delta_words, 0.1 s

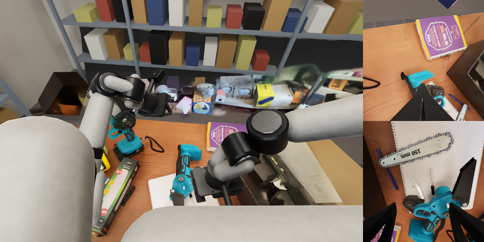R 82 469 191, -1 100 -1, -98 -1 -19, 61. L -40 414 447, 56 73 38, 81 -40 -42, 0. Base. Camera 672, 0 72 70, 100 0 0

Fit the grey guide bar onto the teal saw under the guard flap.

R left 1 down 5 near 1 ccw 8 open 1 B500500500
